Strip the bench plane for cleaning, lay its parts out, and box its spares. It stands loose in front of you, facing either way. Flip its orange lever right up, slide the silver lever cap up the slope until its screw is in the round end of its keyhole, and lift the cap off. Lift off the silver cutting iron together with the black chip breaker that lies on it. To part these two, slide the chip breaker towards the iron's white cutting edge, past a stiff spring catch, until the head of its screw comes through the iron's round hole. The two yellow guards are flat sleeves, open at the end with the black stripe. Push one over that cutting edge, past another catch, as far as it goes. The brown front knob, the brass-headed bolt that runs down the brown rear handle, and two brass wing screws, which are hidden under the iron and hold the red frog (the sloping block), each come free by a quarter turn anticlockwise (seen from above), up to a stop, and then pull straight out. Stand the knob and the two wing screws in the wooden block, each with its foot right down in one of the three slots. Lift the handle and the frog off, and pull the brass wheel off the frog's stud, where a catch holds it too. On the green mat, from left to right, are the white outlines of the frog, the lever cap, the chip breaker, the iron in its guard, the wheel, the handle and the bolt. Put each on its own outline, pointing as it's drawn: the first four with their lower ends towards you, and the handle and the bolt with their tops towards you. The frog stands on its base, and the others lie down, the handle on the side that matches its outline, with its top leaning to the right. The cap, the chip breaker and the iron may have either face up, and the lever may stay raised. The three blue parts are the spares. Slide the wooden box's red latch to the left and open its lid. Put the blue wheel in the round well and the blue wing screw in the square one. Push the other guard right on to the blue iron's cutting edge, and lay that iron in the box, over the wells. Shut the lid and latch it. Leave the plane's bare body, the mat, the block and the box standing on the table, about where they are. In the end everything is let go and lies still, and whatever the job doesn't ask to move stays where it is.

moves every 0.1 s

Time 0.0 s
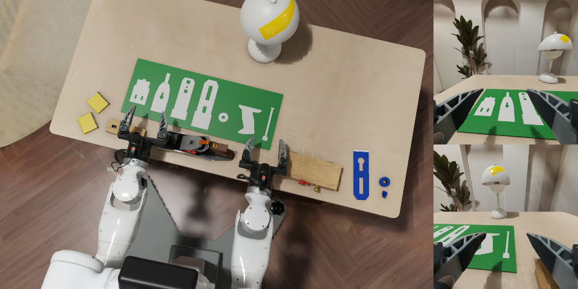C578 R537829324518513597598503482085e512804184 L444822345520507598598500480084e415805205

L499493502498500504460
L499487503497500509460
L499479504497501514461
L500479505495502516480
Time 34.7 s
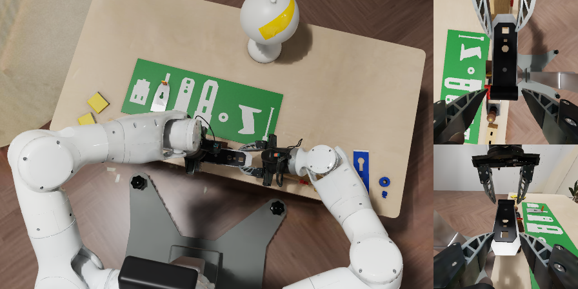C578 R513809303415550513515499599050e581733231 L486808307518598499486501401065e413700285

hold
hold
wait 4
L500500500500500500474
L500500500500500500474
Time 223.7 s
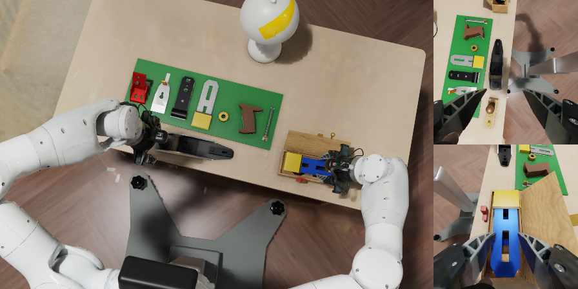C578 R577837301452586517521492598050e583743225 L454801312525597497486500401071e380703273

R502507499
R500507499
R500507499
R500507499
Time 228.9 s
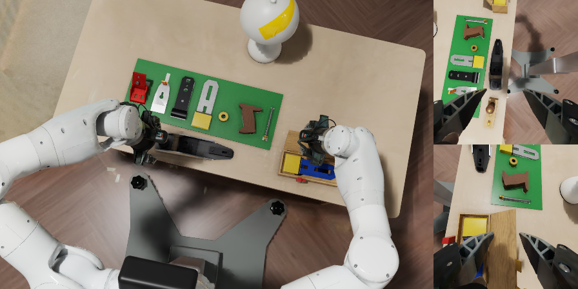C578 R564828322470592524521481596056e580739232 L454801312525597497486500401071e380703273

R496507492
R496498486
R495489480501500496500
R494487474501501492500
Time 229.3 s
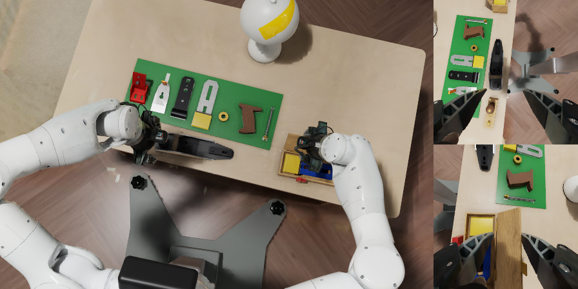C578 R563827316475593525522480596056e583738226 L454801312525597497486500401071e380703273

R490489470502500491500
R490492470503500491500
R489497470503501491500
R489501471503502491500
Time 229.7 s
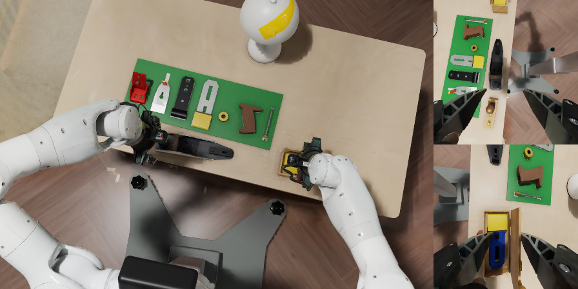C578 R561825304489595530521473594056e586736214 L454801312525597497486500401071e380703273

R489507472502502492500
R490512475502501492500
R492518477502502491500
R492520478501502492500
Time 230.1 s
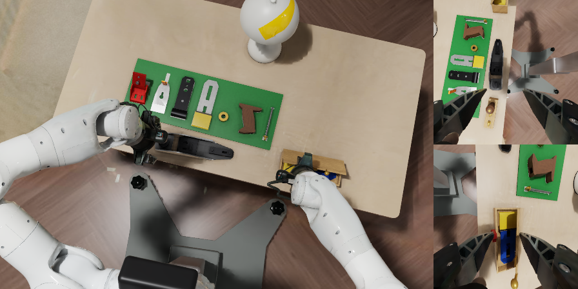C578 R558830296504594534520466592056e587737209 L454801312525597497486500401071e380703273

R493514485500501495500
R495512490
R497513493e500507498
R497514491e500507497
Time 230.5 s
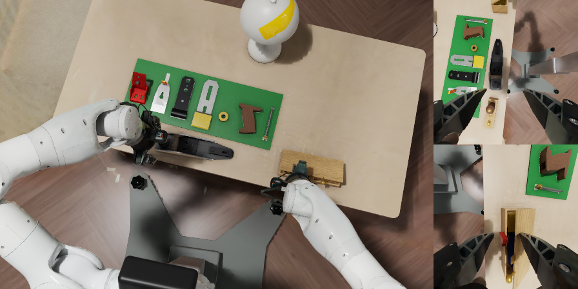C578 R557835292507594534520465592056e587739208 L454801312525597497486500401071e380703273

R498511493
R499506496
R499505498
R499506498
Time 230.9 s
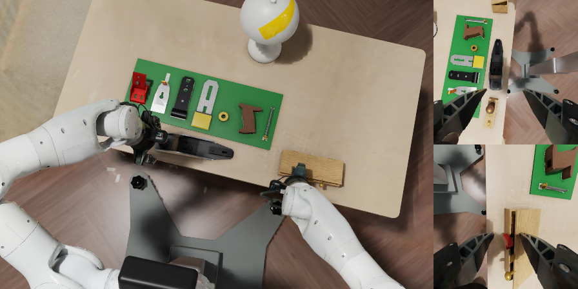C578 R557838291507594534520465592056e586740208 L454801312525597497486500401071e380703273

R499508497
R499508497
R499508498
R500505498
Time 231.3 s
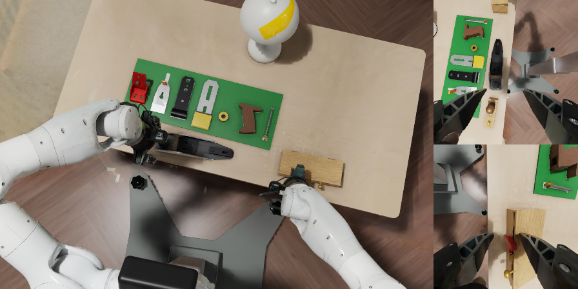C578 R556840290507594534520465592056e586741209 L454801312525597497486500401071e380703273

R500502498
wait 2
R500502499
R500503499
R500504499
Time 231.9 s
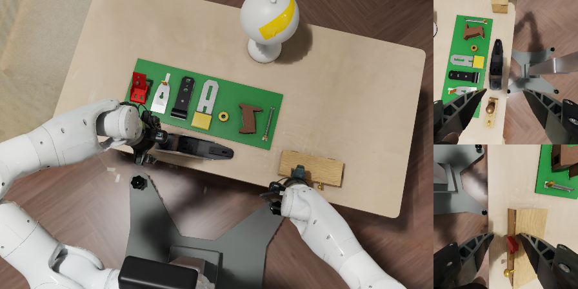C578 R557841290507594534520465592056e586741209 L454801312525597497486500401071e380703273

R499504500
R499504500
R500500500
R500500500
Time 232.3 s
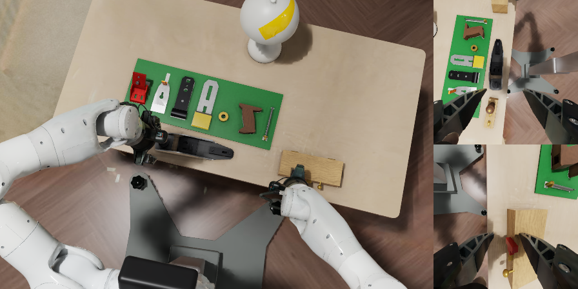C578 R557842291507594534520465592056e586741209 L454801312525597497486500401071e380703273

hold
hold
R500497500
R500494499
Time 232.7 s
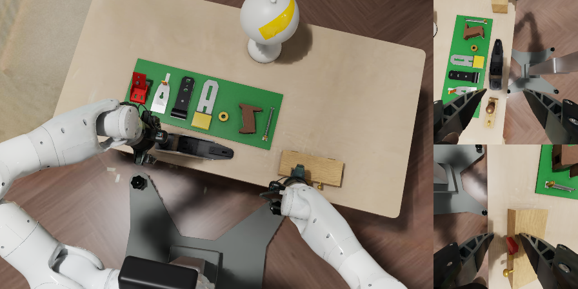C578 R557841290507594533520466592056e586741209 L454801312525597497486500401071e380703273

R498494495
R497495490501500499500
R499497489
R501499490
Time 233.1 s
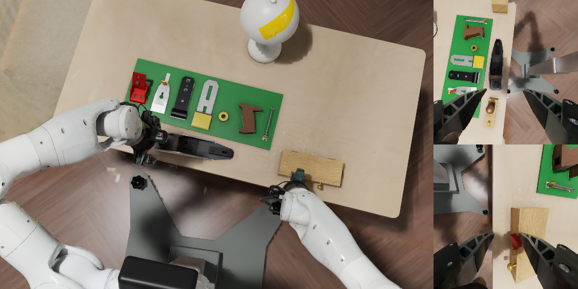C578 R556840287508594534520465592056e587740206 L454801312525597497486500401071e380703273

R506500494
R507500497
R508500498
R508500498
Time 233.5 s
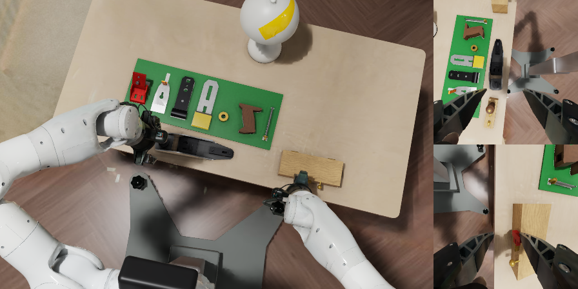C578 R559840286507594534520465592056e587740203 L454801312525597497486500401071e380703273

R508500498
R506500499
R505499499
R506499499
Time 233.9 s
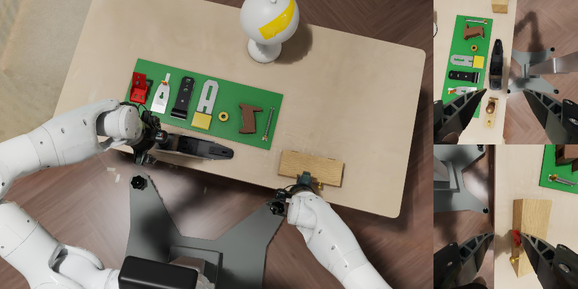C578 R561840285507594534520465592056e587739202 L454801312525597497486500401071e380703273

R504499500
R502500500
hold
hold
R503500500
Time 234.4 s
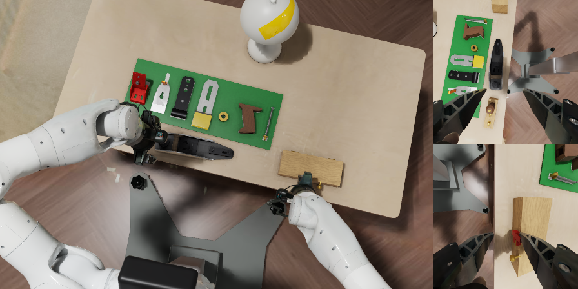C578 R562840285507594534520465592056e587739201 L454801312525597497486500401071e380703273

R505500499
R505499499
R502499500
R502500500
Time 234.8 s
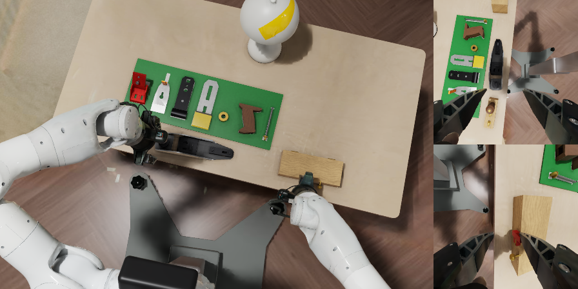C578 R563840285507594534519465592056e587739201 L454801312525597497486500401071e380703273

R502500500
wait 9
R497496501
R493492501
R491479496
R491468492
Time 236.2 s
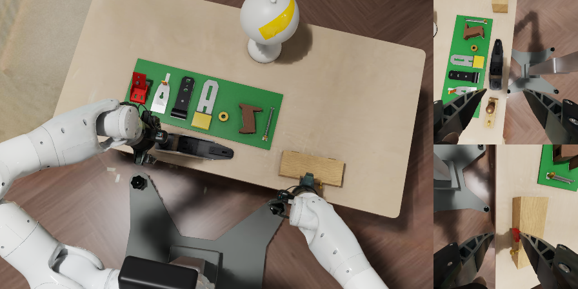C578 R562835283508594533520466592056e586738198 L454801312525597497486500401071e380703273

R493463491
R492463491
R493477496
R494491501
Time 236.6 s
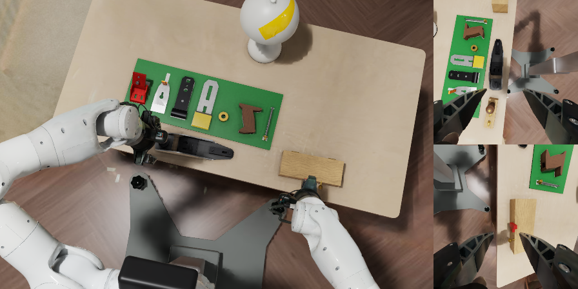C578 R561824280508594534520465591056e585737190 L454801312525597497486500401071e380703273

R496499500
R496499500
R496499500
R495499500
R497499500
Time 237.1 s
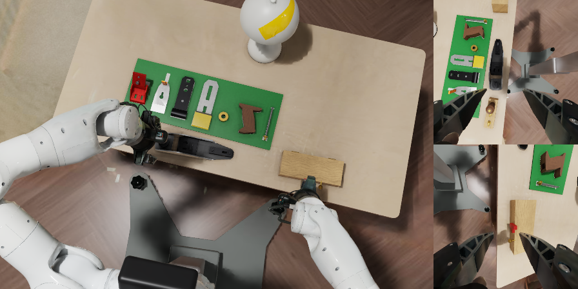C578 R561824280508594534520465592056e585737190 L454801312525597497486500401071e380703273

R498500500
hold
hold
hold
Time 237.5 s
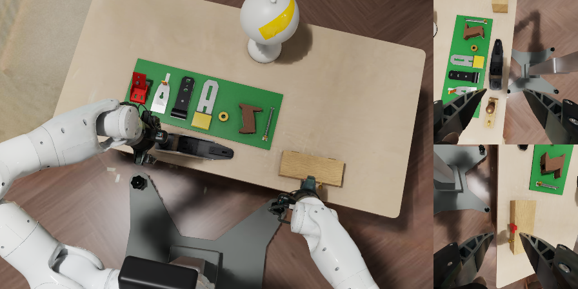C578 R560824280508594534520465592056e585737190 L454801312525597497486500401071e380703273

hold
hold
hold
hold
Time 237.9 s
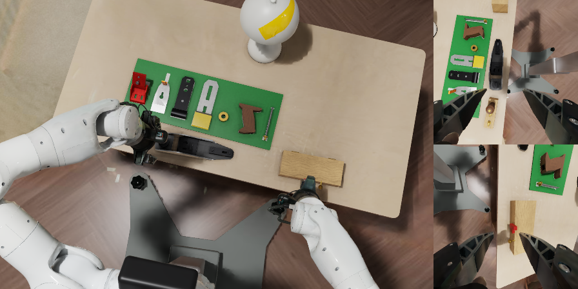C578 R560824280507594534520465592056e585737190 L454801312525597497486500401071e380703273

hold
hold
hold
hold
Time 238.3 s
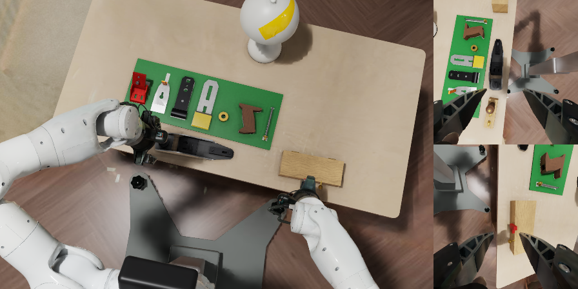C578 R560824280507594534520465592056e585737190 L454801312525597497486500401071e380703273

done
